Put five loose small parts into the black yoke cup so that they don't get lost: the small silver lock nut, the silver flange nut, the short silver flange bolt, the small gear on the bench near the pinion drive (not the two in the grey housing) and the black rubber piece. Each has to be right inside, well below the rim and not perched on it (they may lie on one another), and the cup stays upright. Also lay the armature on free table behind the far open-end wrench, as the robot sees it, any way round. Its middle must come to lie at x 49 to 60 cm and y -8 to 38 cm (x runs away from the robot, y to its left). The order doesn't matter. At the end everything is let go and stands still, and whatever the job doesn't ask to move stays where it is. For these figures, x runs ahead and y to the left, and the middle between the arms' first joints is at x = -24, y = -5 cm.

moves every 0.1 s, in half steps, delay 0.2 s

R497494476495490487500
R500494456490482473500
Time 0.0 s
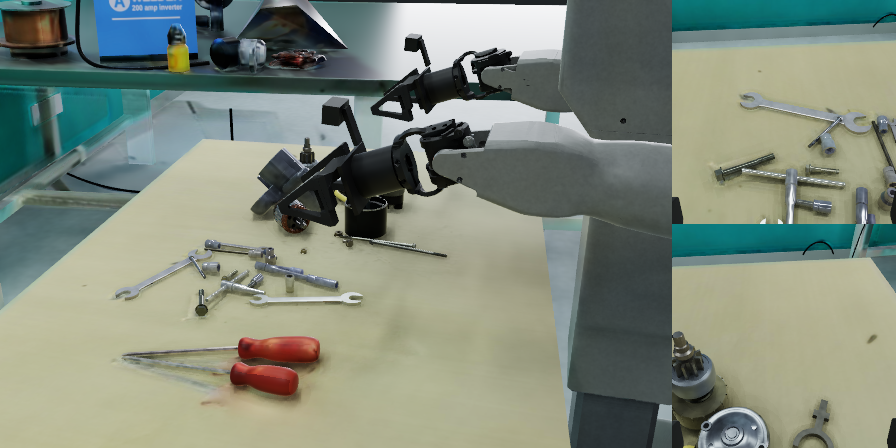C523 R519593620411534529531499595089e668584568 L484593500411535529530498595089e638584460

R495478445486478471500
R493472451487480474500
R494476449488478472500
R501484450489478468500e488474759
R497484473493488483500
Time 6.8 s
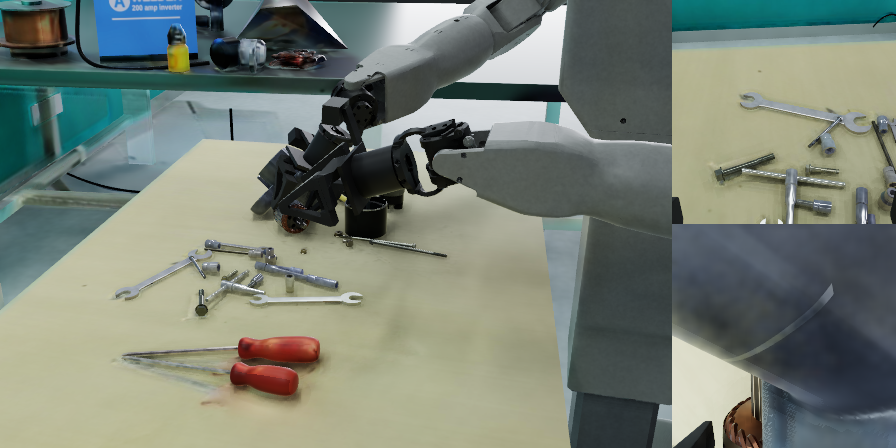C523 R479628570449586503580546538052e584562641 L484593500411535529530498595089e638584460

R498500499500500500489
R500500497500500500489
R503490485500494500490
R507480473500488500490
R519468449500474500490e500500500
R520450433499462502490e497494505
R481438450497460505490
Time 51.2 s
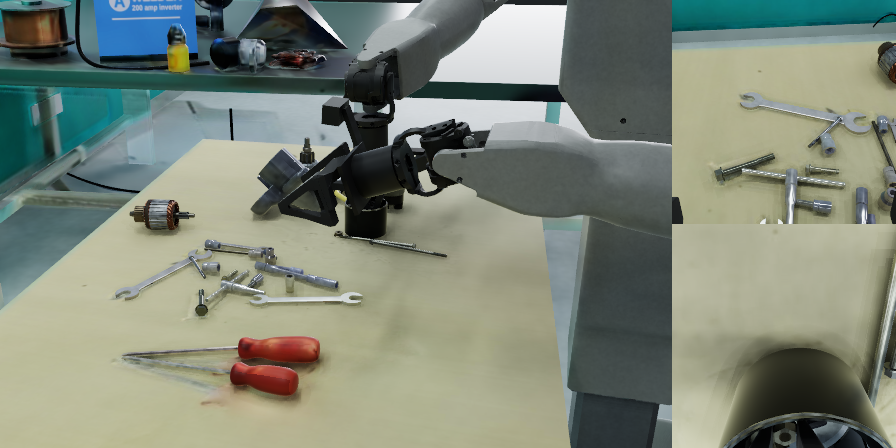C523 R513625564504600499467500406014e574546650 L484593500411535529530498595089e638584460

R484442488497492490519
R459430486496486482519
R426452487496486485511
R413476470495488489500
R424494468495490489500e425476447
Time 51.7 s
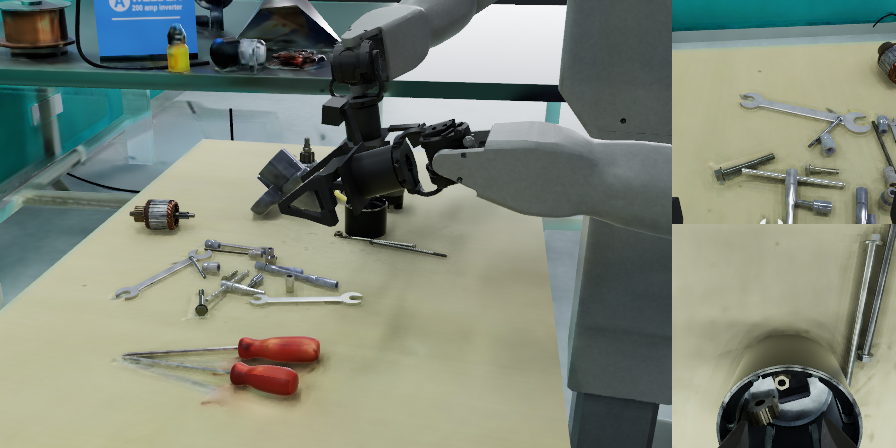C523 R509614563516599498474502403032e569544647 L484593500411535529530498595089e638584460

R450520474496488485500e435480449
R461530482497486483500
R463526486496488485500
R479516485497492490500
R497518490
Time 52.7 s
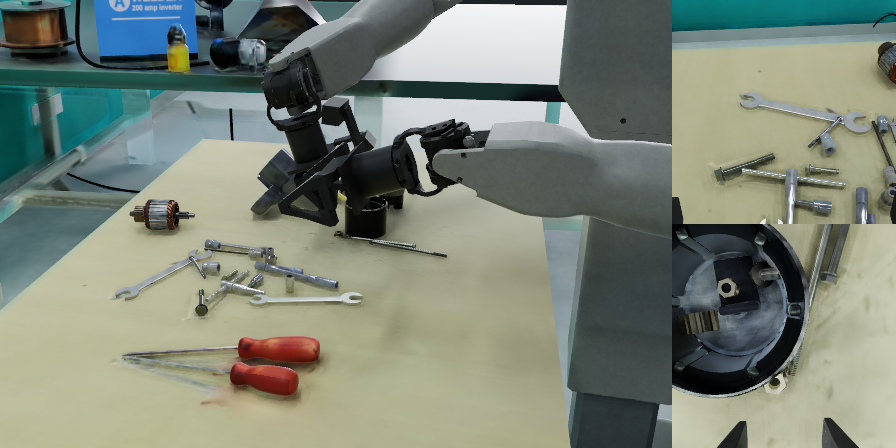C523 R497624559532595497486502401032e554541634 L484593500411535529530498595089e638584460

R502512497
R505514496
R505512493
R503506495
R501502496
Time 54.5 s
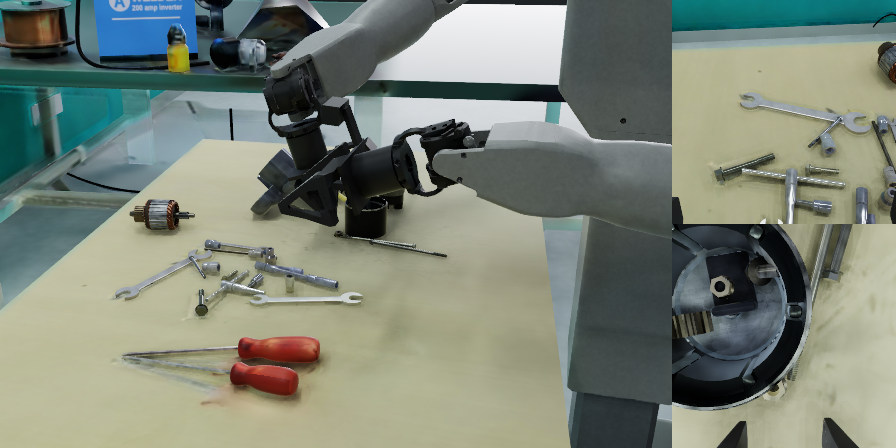C523 R497627558530595496486501401032e555544633 L484593500411535529530498595089e638584460

R516530499
R507518500e513520495
R502510501e511516495
R504508501
R505508503
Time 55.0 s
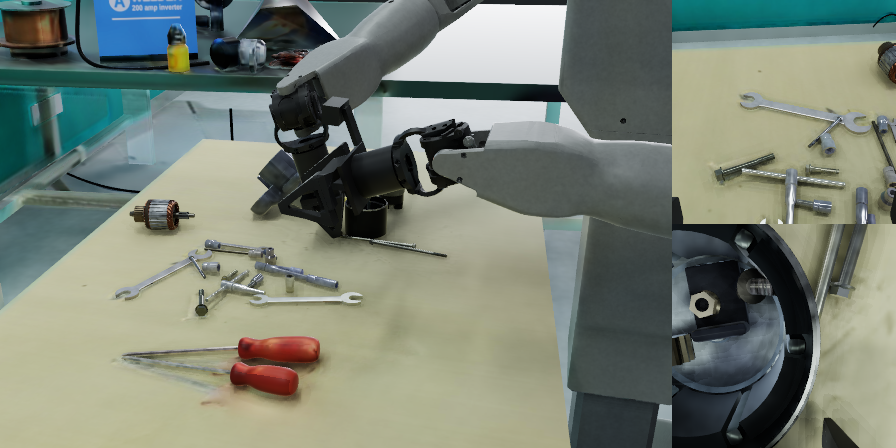C523 R499632558530595495486500401032e557546632 L484593500411535529530498595089e638584460

R501502496
R498502489500500503500
R494500484502500511500
R493500485502500514500
R495502487501500513500
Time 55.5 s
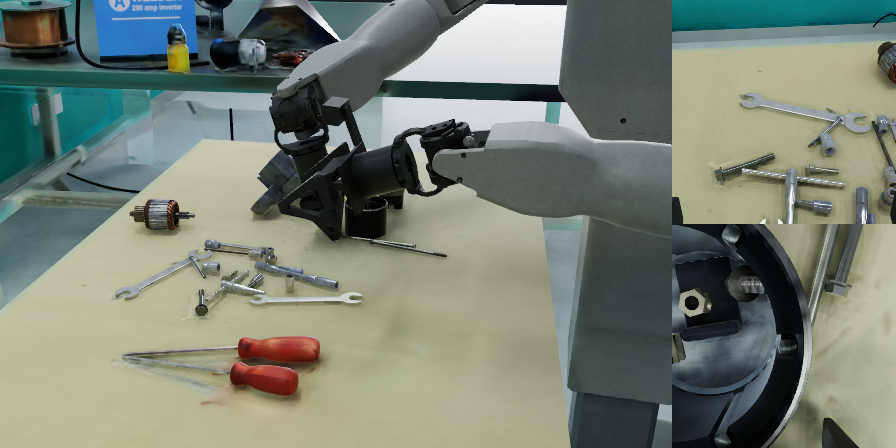C523 R499633557527596498487501401033e557548631 L484593500411535529530498595089e638584460

R494502491503502517500
R493502490504502522500e523520506
R495502487503500524500e525524506
R506508495502502511500
R509508504
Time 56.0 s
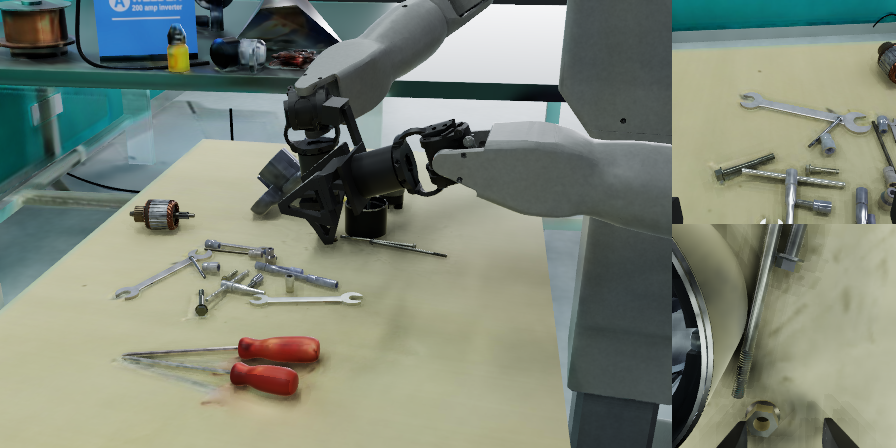C523 R495633552509600499487500401033e559550631 L484593500411535529530498595089e638584460

R501502508
R500500510
R499500509
R500500507
R501502506
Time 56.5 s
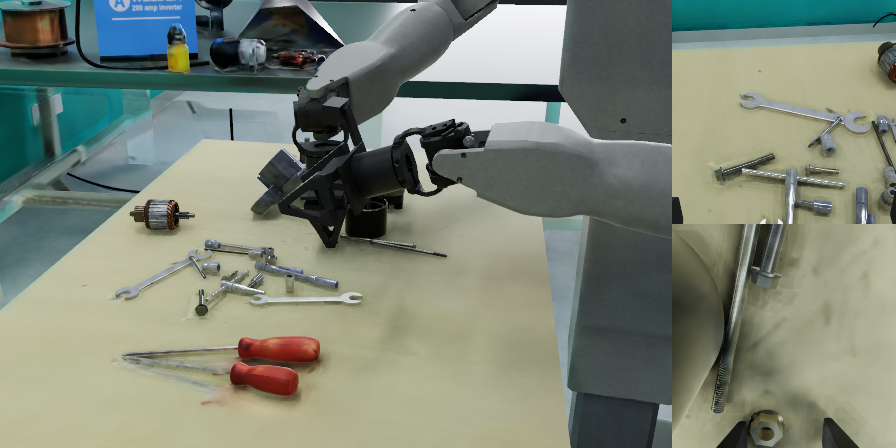C523 R497633551509600499487500401033e561552631 L484593500411535529530498595089e638584460

R501502506
R499502504
R500500503
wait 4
R502502501499498502500
R504502501
R506502499499500502476
R501500498499500502476
R500500493499500502487
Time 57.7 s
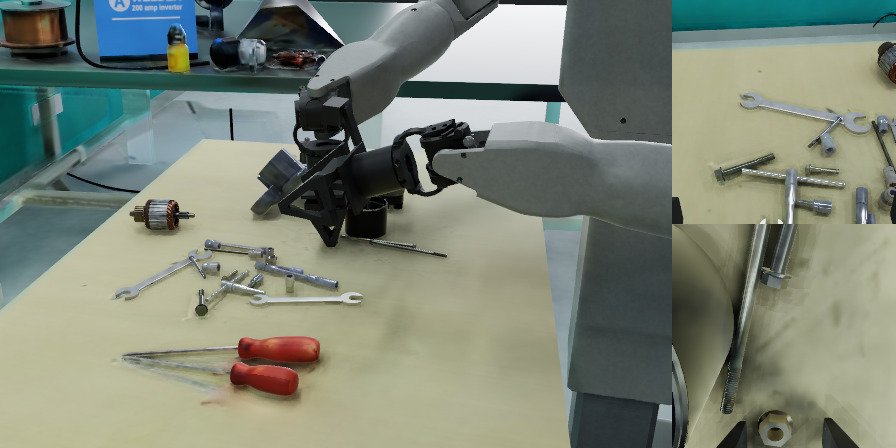C523 R497634553508600500487501401022e561552632 L484593500411535529530498595089e638584460

R501500488
R499500487
R500500490
R500494490497500500504
R499486494
R493446493
R487406494
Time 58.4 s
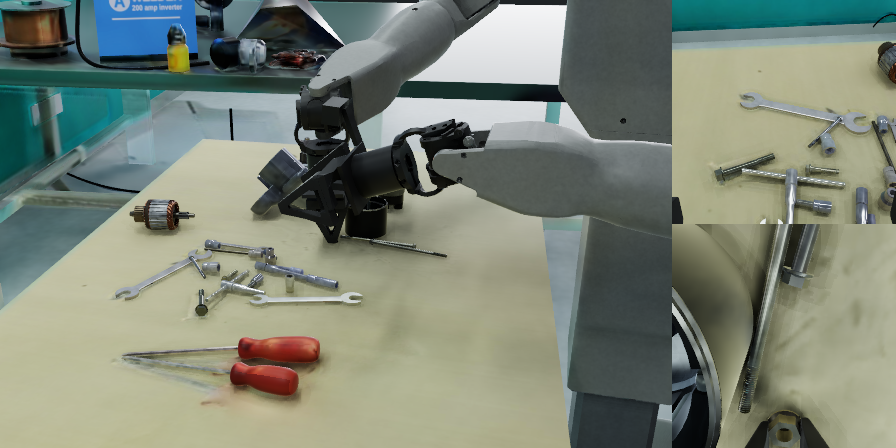C523 R497633553508600500486501401014e561550633 L484593500411535529530498595089e638584460

R484384498
R479382512
R516430533
R542476544503500502500
R557504550
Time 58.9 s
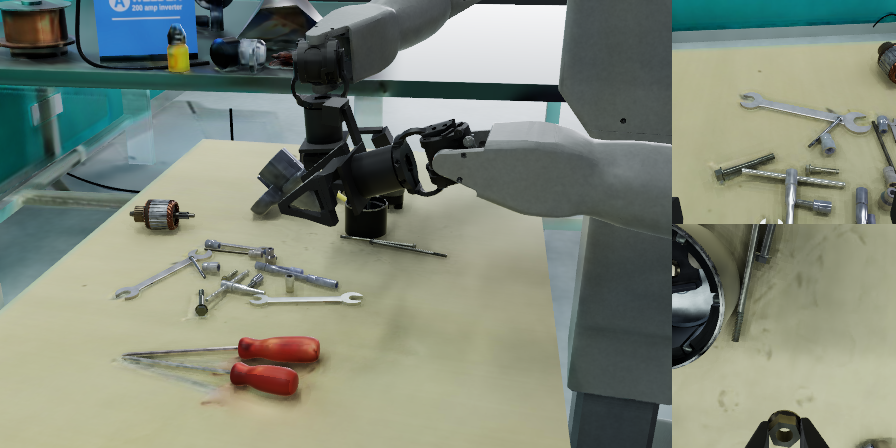C523 R496610551506600497487498401014e560545638 L484593500411535529530498595089e638584460

R544508541
R526508528
R518512523503500502500e512490521
R516514519e512490518
R514510515
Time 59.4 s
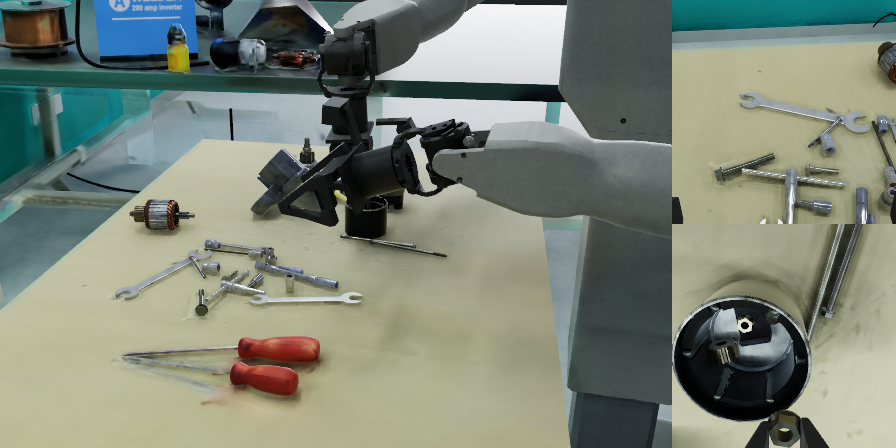C523 R507614559507600499486500401014e567543646 L484593500411535529530498595089e638584460

R507504517
R507506515
R508506513502500501500
R509506511
R511506513
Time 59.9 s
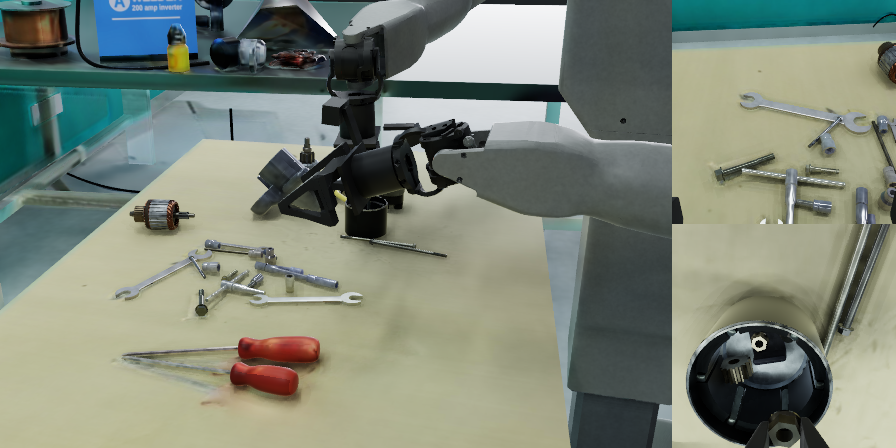C523 R509616561506600500487500401014e569543648 L484593500411535529530498595089e638584460

R507506510
R504502508
R499498504
R499496504
R499496504
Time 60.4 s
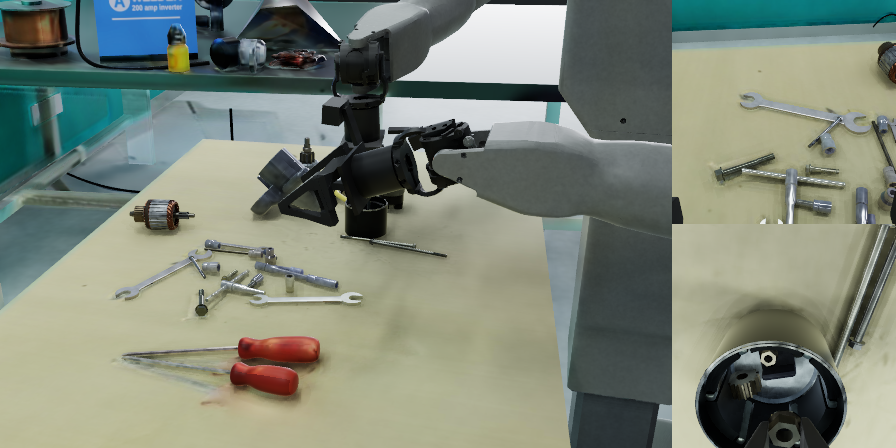C523 R511617562506600499487500401014e571544649 L484593500411535529530498595089e638584460

R499496504
R499498504
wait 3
R500522500
R500546500
R504550498
R508544496e515530486
R504520488497498500514e513524489
R504508488497498500508
R503478492
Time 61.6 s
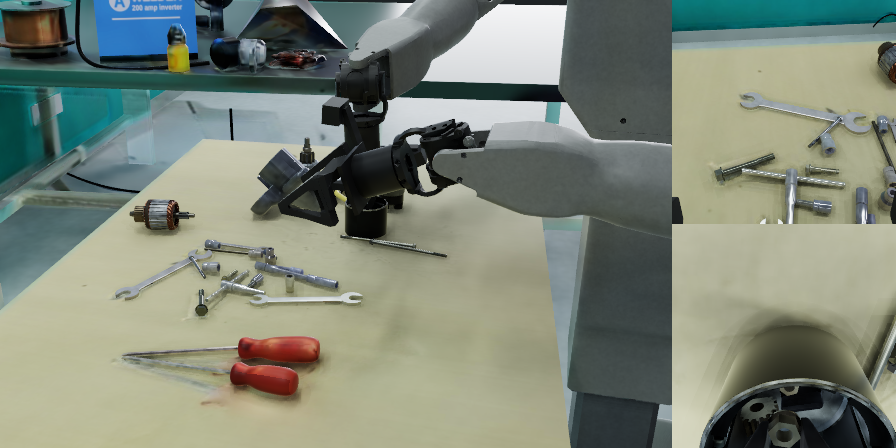C523 R511626564505600501485502401017e572546648 L484593500411535529530498595089e638584460

R499450494
R496426495498500489500
R492418501496500478500
R477422505497500473540
R469424505497500473540
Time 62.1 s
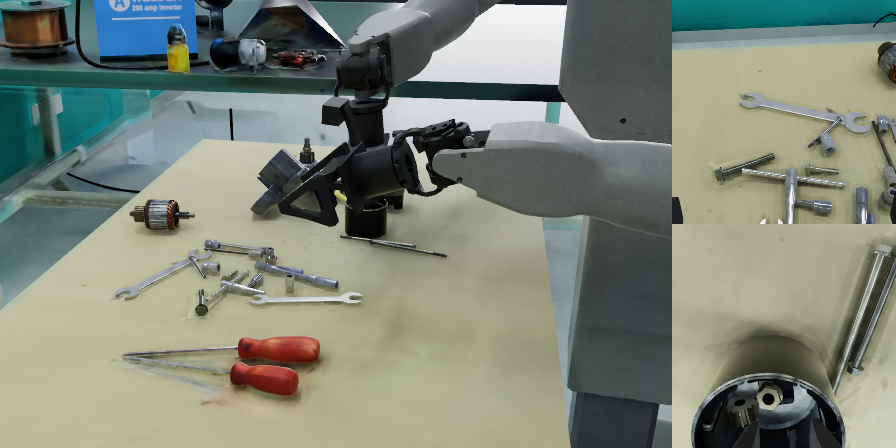C523 R513613563518598498486501401028e569542648 L484593500411535529530498595089e638584460

R458430504495498472540e433430491
R453432504494498474535e426418487
R459450506497498483524e445438491
R468466504499500494510e469466492
R484486498
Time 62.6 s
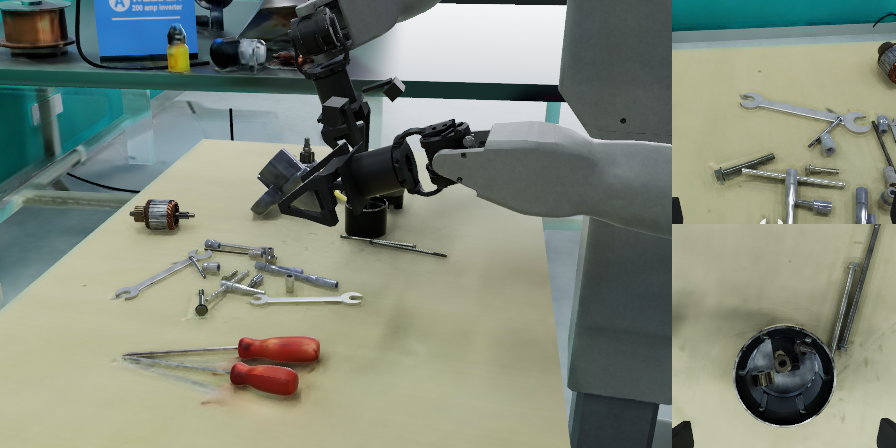C523 R506600565537593495485500401088e560533647 L484593500411535529530498595089e638584460

R502500494
R509508494
R505504493
R502500494
R502500494
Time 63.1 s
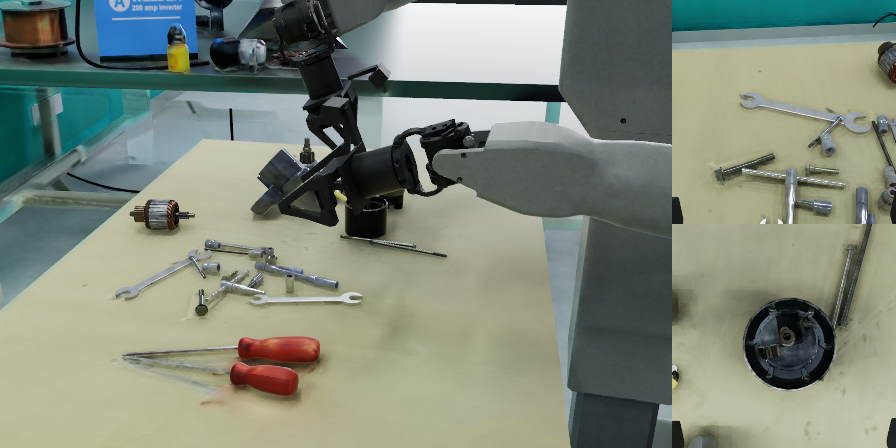C523 R504599565537593495485501401088e557529647 L484593500411535529530498595089e638584460

hold
hold
hold
hold
hold
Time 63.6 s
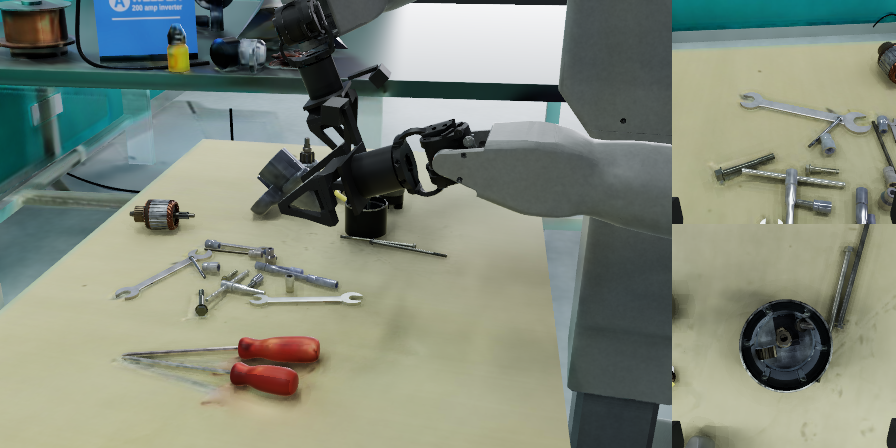C523 R505599565537593495485500401088e557529647 L484593500411535529530498595089e638584460

hold
hold
hold
hold
hold
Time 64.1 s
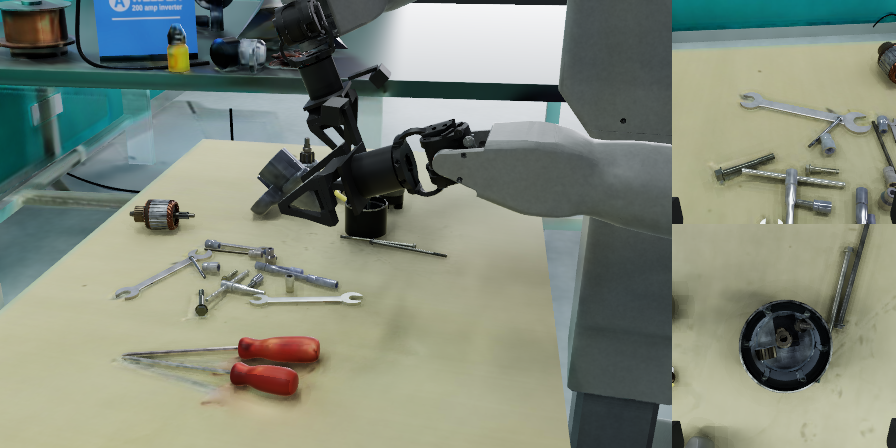C523 R505599565537593495485500401088e557530647 L484593500411535529530498595089e638584460

hold
hold
hold
hold
hold
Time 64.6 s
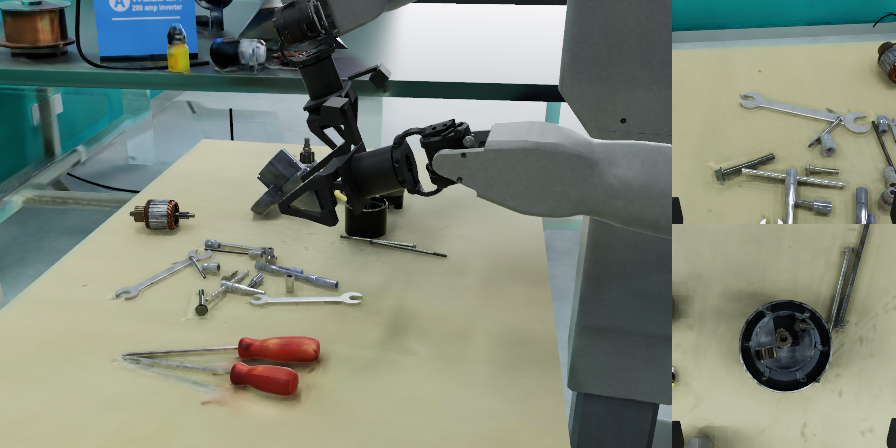C523 R505599565537593495485500401088e557530647 L484593500411535529530498595089e638584460

done
